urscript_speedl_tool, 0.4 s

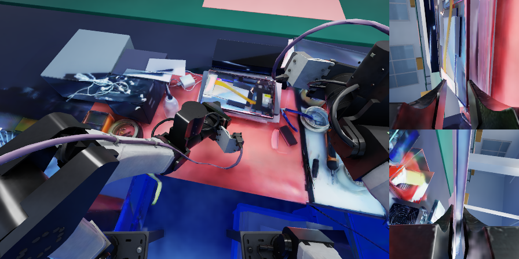R 348 277 291, 40 26 88, 11 -97 24, 8. L 71 464 325, 70 33 64, -13 93 -34, 30. Camera 558, 0 88 47, 100 0 0

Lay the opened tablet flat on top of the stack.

speedl(in_tool([0.000, 0.000, 0.000, 0.00, 0.00, 0.00]), a=5) # right
rq_move(255) # right
speedl(in_tool([0.001, 0.002, -0.001, -0.01, 0.00, 0.01]), a=5) # left
rq_move(170) # left
